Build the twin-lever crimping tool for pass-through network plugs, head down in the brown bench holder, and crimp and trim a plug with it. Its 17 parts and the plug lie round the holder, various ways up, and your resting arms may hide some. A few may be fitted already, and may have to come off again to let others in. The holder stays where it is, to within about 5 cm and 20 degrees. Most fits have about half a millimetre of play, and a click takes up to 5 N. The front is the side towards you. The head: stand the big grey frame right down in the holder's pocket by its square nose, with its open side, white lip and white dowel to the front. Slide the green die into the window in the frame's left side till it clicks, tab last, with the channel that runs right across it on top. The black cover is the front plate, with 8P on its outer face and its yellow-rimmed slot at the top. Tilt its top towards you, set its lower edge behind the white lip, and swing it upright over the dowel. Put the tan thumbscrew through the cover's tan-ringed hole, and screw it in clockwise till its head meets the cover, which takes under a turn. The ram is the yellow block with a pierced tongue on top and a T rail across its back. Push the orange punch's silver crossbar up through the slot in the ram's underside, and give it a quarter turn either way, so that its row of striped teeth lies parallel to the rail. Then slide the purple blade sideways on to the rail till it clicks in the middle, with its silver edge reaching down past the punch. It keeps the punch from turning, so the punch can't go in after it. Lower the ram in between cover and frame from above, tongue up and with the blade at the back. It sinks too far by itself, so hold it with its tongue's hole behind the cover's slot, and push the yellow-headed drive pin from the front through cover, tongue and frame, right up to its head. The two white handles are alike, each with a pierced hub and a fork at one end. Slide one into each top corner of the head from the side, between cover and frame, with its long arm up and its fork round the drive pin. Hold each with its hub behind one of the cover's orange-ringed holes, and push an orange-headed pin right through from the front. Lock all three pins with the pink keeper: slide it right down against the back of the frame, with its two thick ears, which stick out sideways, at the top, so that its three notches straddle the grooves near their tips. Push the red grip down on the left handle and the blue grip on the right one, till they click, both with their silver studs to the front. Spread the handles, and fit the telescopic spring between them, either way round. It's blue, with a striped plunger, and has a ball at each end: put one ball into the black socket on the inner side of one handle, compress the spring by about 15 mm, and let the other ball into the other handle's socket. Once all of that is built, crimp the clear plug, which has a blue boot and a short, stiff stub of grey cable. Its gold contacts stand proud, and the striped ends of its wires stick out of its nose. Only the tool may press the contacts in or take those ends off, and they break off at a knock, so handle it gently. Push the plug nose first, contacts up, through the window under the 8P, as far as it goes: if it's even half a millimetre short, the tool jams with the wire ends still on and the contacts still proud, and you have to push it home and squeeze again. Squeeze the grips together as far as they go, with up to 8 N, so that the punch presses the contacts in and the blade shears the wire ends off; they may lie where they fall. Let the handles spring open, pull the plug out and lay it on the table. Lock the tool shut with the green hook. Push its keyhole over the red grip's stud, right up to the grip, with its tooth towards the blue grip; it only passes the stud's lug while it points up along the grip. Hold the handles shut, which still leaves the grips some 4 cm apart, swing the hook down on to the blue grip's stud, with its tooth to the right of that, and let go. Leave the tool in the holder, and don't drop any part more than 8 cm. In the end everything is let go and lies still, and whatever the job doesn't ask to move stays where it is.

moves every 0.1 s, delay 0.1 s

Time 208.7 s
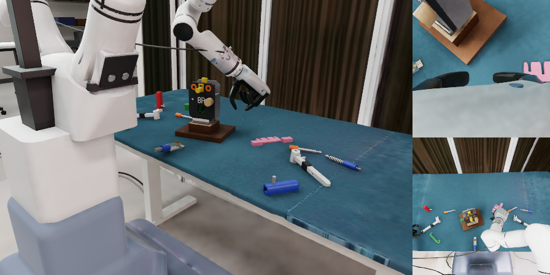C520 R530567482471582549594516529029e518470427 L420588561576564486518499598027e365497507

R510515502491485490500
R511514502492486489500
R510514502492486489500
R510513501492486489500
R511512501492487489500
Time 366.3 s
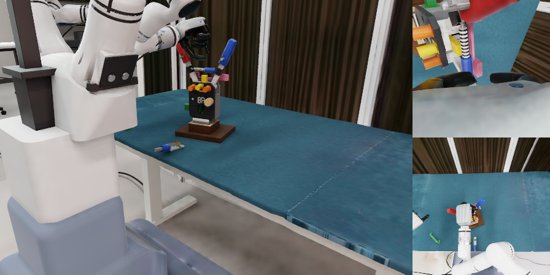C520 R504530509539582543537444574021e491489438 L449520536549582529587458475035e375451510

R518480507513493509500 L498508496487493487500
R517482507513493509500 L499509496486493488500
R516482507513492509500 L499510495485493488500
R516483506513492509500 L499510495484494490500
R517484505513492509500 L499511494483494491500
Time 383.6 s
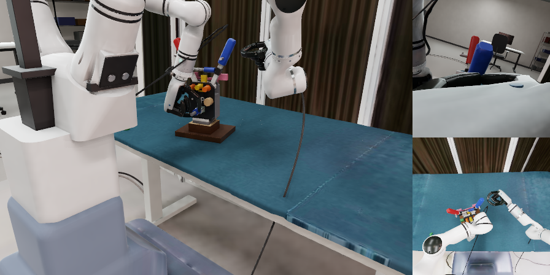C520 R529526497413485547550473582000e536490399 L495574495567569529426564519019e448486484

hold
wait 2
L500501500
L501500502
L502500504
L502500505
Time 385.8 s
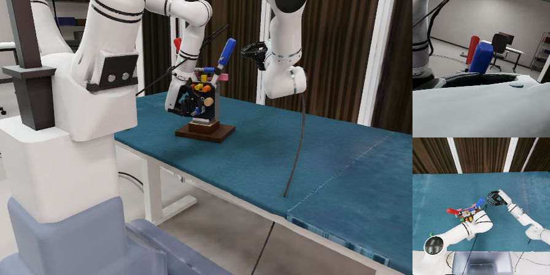C520 R529526497413485547550473582000e536490399 L496574496566569528425564519019e449486483

L502500504
L502500504
L502500504
L502500504
L501499504
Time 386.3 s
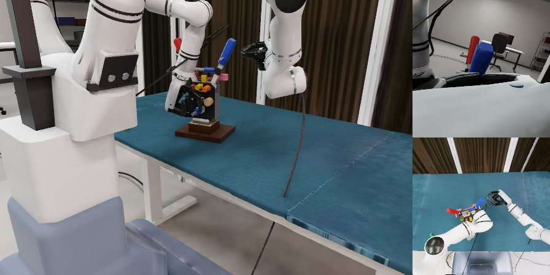C520 R529526497413485547550473582000e536490399 L496574496566570528425563519019e449486483

L501499504
L501500504
L502500504
L501499504
L501499504
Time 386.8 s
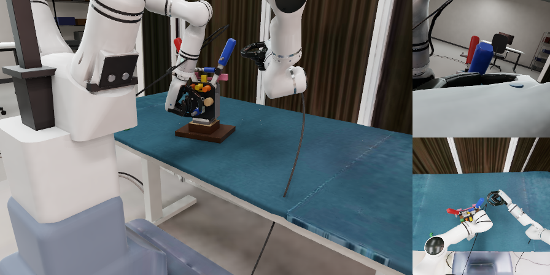C520 R529526497413485547550473582000e536490399 L496574496566570528425564519019e449486483

L501499504
L501499504
L501499504
L501499503500499499506
L501499502
L501499502501499499514
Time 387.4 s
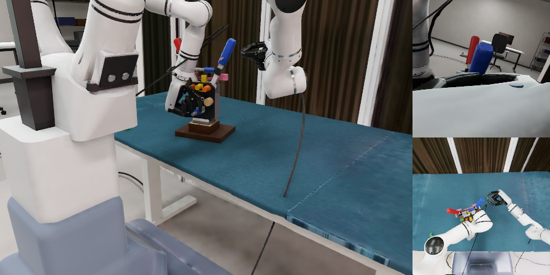C520 R529526497413485547550473582000e536490399 L496574496566569528425564519019e449486483

L501499503
L501500503500500499494
L501500500499500499491
hold
L501500498
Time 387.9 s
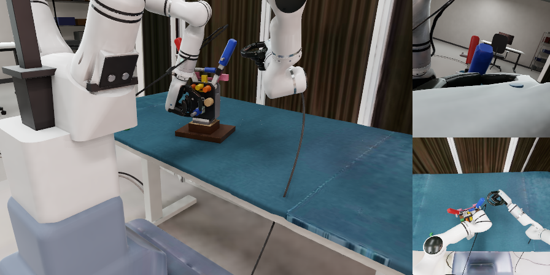C520 R529526497413485547550473582000e536490399 L496574497567569529426564519020e449487484

hold
hold
L501500499500500500505
L500500499500500500505
hold
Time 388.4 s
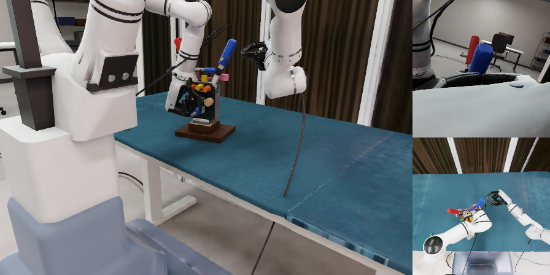C520 R529526497413485547550473582000e536490399 L496574497567568529426564518020e449486484

hold
hold
hold
L500500500500500500507
L500500500500500500507
hold
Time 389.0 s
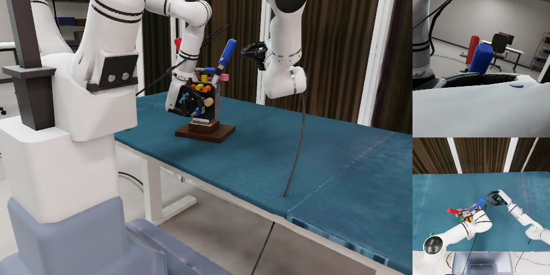C520 R529526497413485547550473582000e536490399 L496574497567568529426564519020e448486484

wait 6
L494494497500500500506
L487487494500500500506
L487489492501498498505
L490494490502496496500
L492500483504492493490
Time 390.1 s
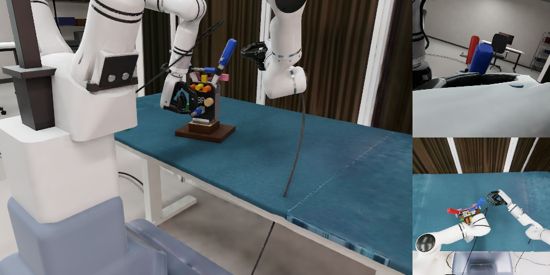C520 R529526497413485547550473582000e536490399 L492571495567566533427566517023e446485489

L493504480505489491490
L493507478504490491486
L493507481504492493489
L495506485504494495500
L498506489503495495496
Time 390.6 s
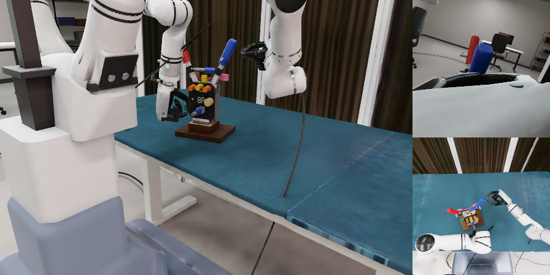C520 R529526497413485547550473582000e536490399 L489572486567553552435575508004e444487490

L500506491503495495500
L500504495502497497500
L502503499
L504503504
L504503505
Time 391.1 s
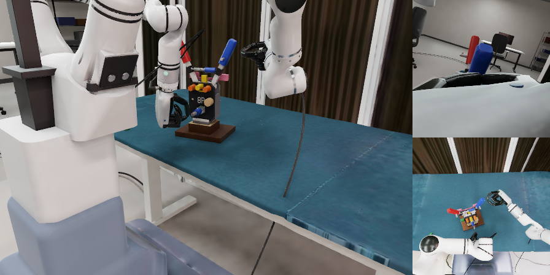C520 R529526497413485547550473582000e536490399 L489574484567547557439579507000e445490488

L504503505
L503503504
L501502503
hold
hold
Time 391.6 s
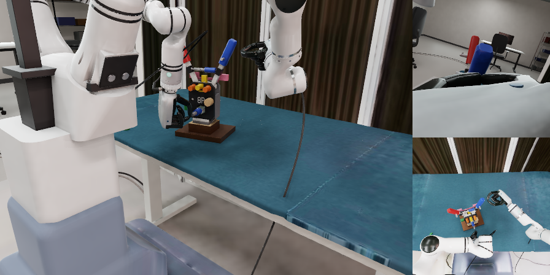C520 R529526497413485547550473582000e536490399 L491575486567547557439579507000e445490488

hold
L501500503
L503499505
L503499506
L503498506
L503499506
L503499507
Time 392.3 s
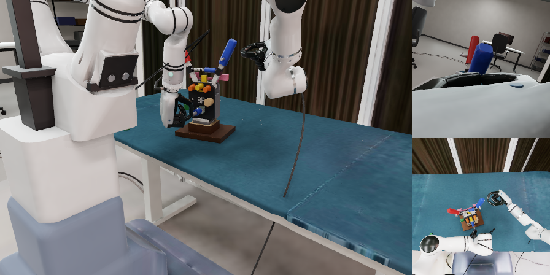C520 R529526497413485547550473582000e536490399 L492575488567547557439579508000e445490488

L502499504
L501499503
L501499503
L501499503
L501499503
L501499503
L501499503
L501499502
L501499502
L501499502
L501499502
L501499502
L501499502
L501499503
L501499504
L501499504
L501499504
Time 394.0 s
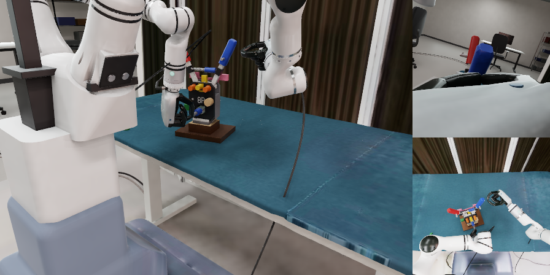C520 R529526497413485547550473582000e536490399 L492575488567548557438578507000e445490488

L501498503
L501498502
L500499502
L500499501
L500499500
hold
L499499499
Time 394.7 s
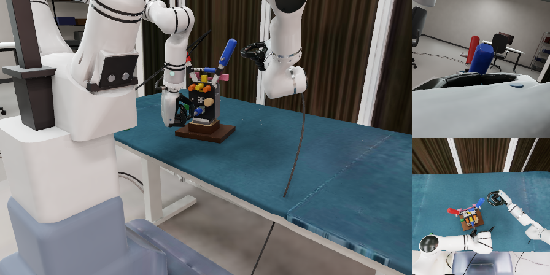C520 R529526497413485547550473582000e536490399 L492575488567548557439579506000e445489488

L499499498
L498500496
L498500494
L498500495
L498501495
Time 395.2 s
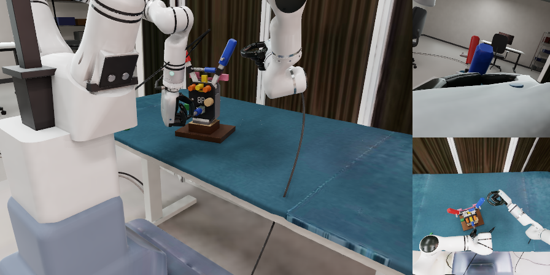C520 R529526497413485547550473582000e536490399 L492574489567546558439579507000e445489488

L498502495
L498502495
L498502496
L498501497
L499501498
hold
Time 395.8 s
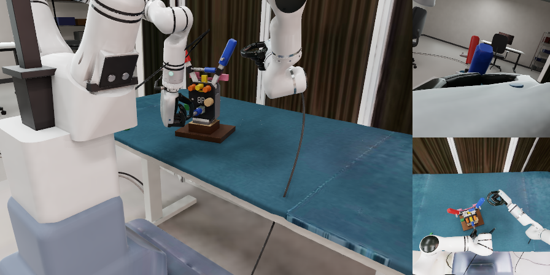C520 R529526497413485547550473582000e536490399 L492574488567547557439579507000e445489488

hold
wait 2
L494498494
L489495488
L486494496501500499500
L486495508503498498500
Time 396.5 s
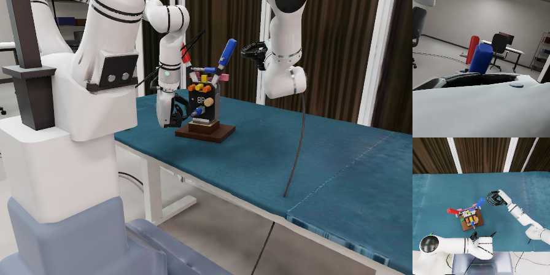C520 R529526497413485547550473582000e536490399 L489574485567547558439579507000e445489488

L488496516504498497500
L490496516503498496500
L489494522505497494500
L488493525506496492500
L487492529508496490500
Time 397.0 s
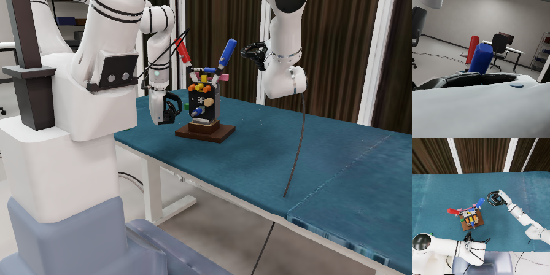C520 R529526497413485547550473582000e536490399 L483571493567537565445583510000e440489495

L486491532509495488500
L491494520505498492500
L493493520505498491500e484506512
L493490527508496487500
L490489533510496486500
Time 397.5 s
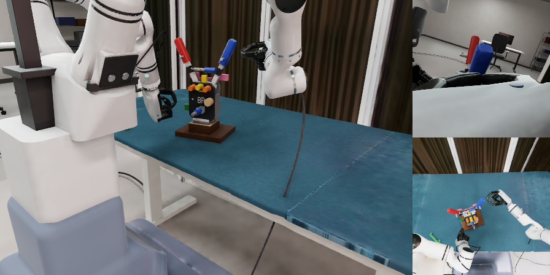C520 R529526497413485547550473582000e536490399 L478567505567516573460590517000e432490502

L491488531510497485500
L493487530511498485500
L495487529511499485500
L496487528511500484500
L496487528511501485500
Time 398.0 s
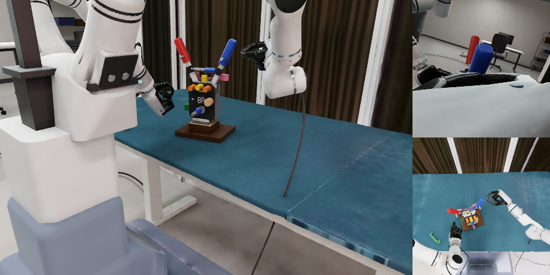C520 R529526497413485547550473582000e536490399 L475560521563483576486593533000e423494507

L497486526511502486500
L498485526511503485500e476512506
L499485524512504486500e475512505
L498486524512505486500
L500485521512507487500
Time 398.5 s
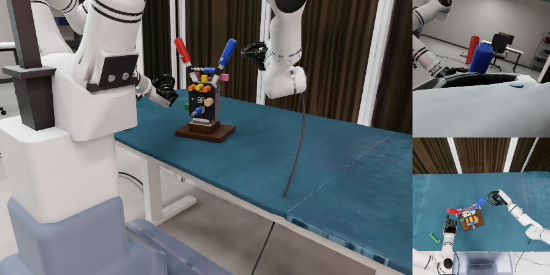C520 R529526497413485547550473582000e536490399 L475552534557451566513585552000e413499509

L500485519513508489500
L501484517513510491500
L501484515514511493500
L501483512514512495500
L501484509514513496500
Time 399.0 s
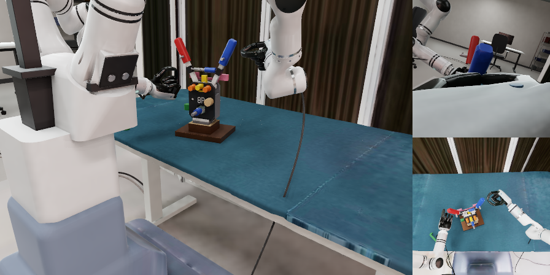C520 R529526497413485547550473582000e536490399 L476544542556429542538567564000e406501511

L501485506513514499500
L501485503513515502500
L500485500512515505500
L499486497512514506500
L499486493511514508500e490477509
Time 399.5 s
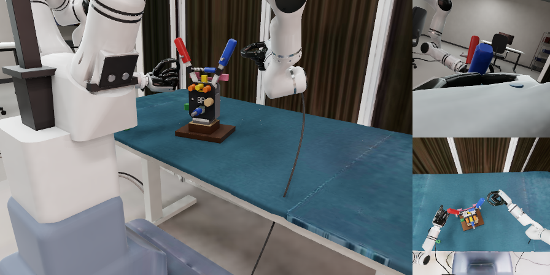C520 R529526497413485547550473582000e536490399 L477537543564424511554554565000e403496513

L500486491511514509500e492472509
L498487489510512511500
L498489486509512513500
L498489484507512514500
L497489484508511514500
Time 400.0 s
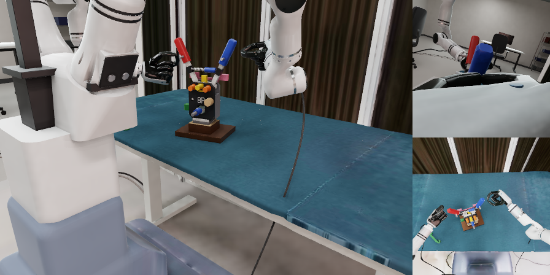C520 R529526497413485547550473582000e536490399 L477532536576438482559554560000e401481517

L497490483507509514500
L497492485505507512500
L498493488504505510500
L498495490503504508500
L498496491502503506500
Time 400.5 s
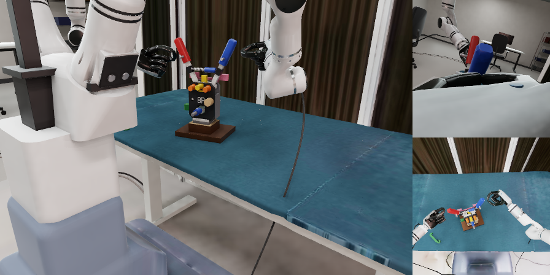C520 R529526497413485547550473582000e536490399 L475528529584457466554560558000e403463516

L498497492502502505500
L499497492502502505500
L499497492502502505500
L499497493502503505500
L499498494501502504500
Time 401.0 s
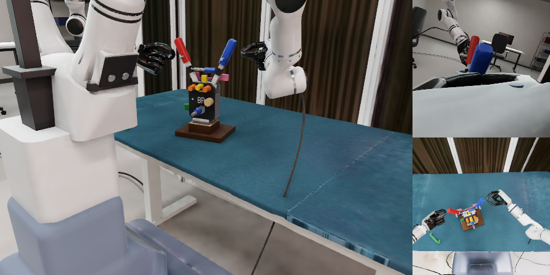C520 R529526497413485547550473582000e536490399 L475527525586467461551563558000e404455513

L499498497
hold
hold
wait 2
R493497502 L506496496
R486493505 L512492493
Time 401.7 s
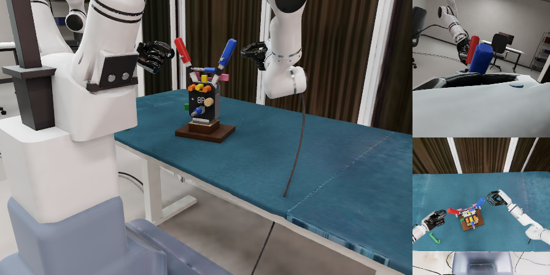C520 R529526497413485547550473582000e536490399 L475526523586470460550564558000e405452512

R485491506 L514490493
R489492506 L512491494
R490493506 L511492494
R489492506 L512491494
R487491506 L513490492
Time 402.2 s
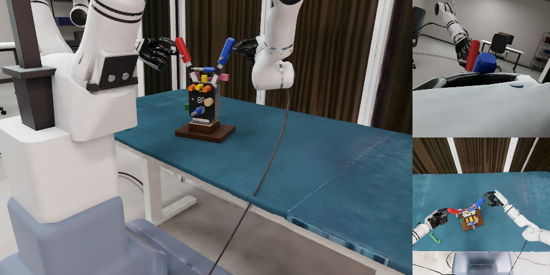C520 R523523500413486548550473582000e537486400 L480523520587470460549564558000e407448510

R487492507 L514490492
R488493507 L513491492
R489494506 L512492493
R489494505 L511493493
R490495505 L510494494
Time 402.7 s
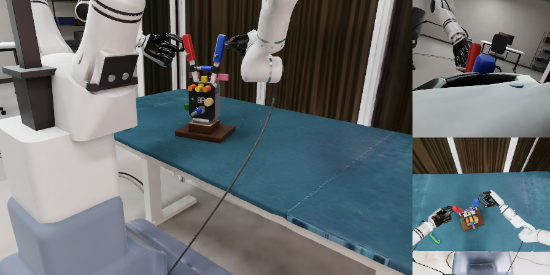C520 R517520503413486548550473582000e537484401 L486520517587470460549565559000e410445507

R491495505 L510495493
R491496505 L510495494
R491496504 L509495492
R490496504 L509495491
R491497503 L508495492
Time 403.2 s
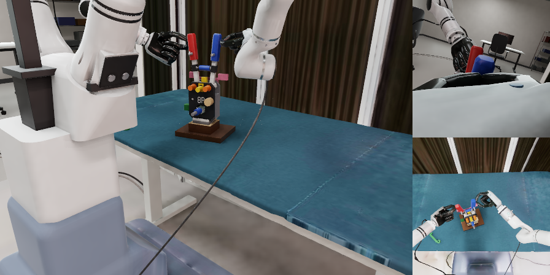C520 R514519504413486548550473582000e536483403 L489518516587471461548565559000e412443506

R491497503 L508495492
R492498502 L507495492
R491497502 L507495492
R491497502 L506495492
R491498501 L505495492
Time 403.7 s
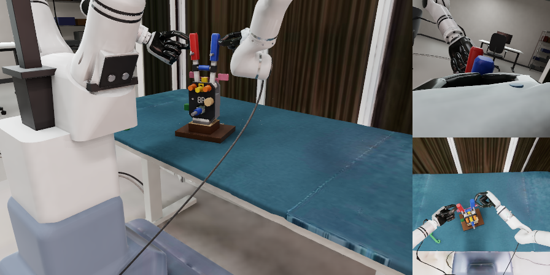C520 R513519505414486549551473582000e536483403 L490518515588471462547565560000e413442505

R491498501 L505495491500502498500
R491498501 L505495491500503498500
R492498501 L506495492500503498500
R492498501 L506495492500503498500
R491498501 L505495491500503498500
